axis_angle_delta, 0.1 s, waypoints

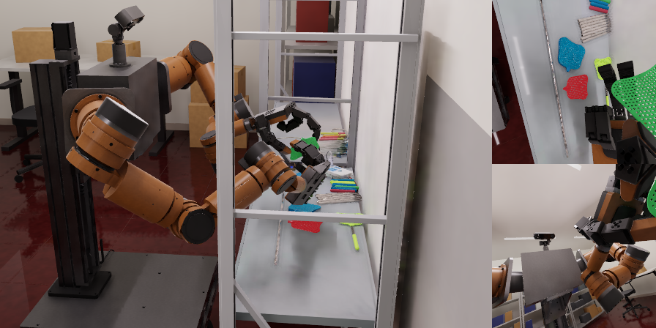R 490 -38 255, -57 59 57, 13 -62 77, 112, tips -95 -58 161, -150 -177 145, -125 -198 142, -37 -90 43, -19 -109 35. L 502 -9 273, 45 -35 -82, 81 55 21, 79, tips -91 65 156, -132 158 146, -96 166 152, -37 90 42, -19 109 34. Camera 508 -1777 851, -9 93 -34, 100 10 0

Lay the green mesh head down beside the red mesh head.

right position: -0.4 0.2 0.0; rotation: -0.88 -0.46 0.10 0.4; gripper: 11.1; thumb: 0.1 0.0 0.0; index: -0.1 -0.1 0.0; middle: 0.0 0.0 0.0; ring: -0.1 -0.1 -0.2; little: -0.1 0.0 -0.1
left position: 0.0 0.0 0.0; rotation: -0.19 0.38 0.91 0.2; gripper: 7.7; thumb: -0.1 -0.1 0.1; index: 0.0 0.0 0.0; middle: 0.1 -0.1 0.0; ring: 0.0 0.0 0.1; little: 0.0 0.0 0.1
